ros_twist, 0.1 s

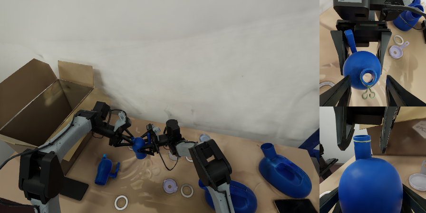R 391 48 134, -20 98 -5, 96 18 -21, 66. L 387 86 187, -4 -81 -59, -95 -15 27, 46. Camera -42 -52 864, 69 0 -73, 0 -100 0

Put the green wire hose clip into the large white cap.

right_twist: {linear: {x: 0.000, y: 0.000, z: 0.000}, angular: {x: 0.00, y: 0.00, z: 0.00}}
right_gripper: {position: 0.025}
left_twist: {linear: {x: -0.003, y: -0.006, z: 0.004}, angular: {x: 0.00, y: 0.00, z: 0.00}}
left_gripper: {position: 0.032}
